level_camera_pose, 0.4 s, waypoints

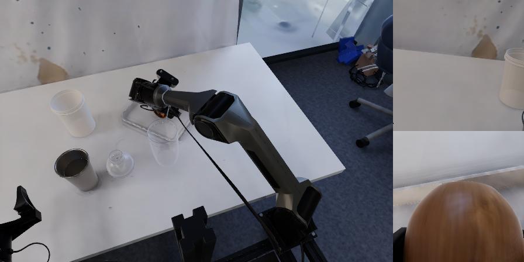R -106 671 608, 19 83 53, 80 18 -57, 76. L -411 503 181, -46 13 88, 88 -3 47, 100. Camera 718, 0 81 59, 100 0 0
R474668402519583553580518443076 L397626295454513588588497547100

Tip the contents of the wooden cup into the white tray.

R475668403527573563586511450060
